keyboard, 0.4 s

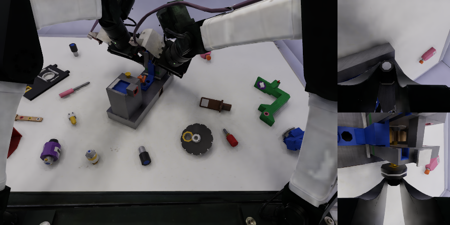R 34 397 525, -25 72 64, 38 -54 75, 24. L -84 409 591, 19 88 43, 38 -47 80, 24. Camera 483, 2 76 65, 100 -3 0

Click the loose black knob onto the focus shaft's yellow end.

R> a7 f1 w5 x24 L> x24
